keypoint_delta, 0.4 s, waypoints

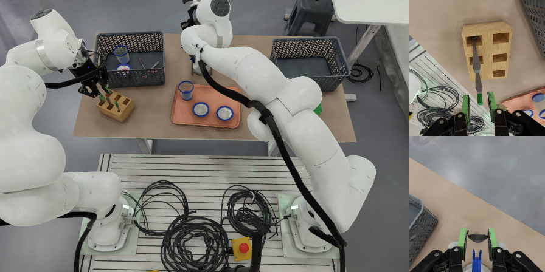R -57 871 989, -34 74 58, 86 0 51, 28. L -381 883 622, 25 96 -13, 46 0 89, 27. Camera 1047, 1 89 45, 100 -1 0

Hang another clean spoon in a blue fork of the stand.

R502497495537520492489520464 L500500500498500496502500504
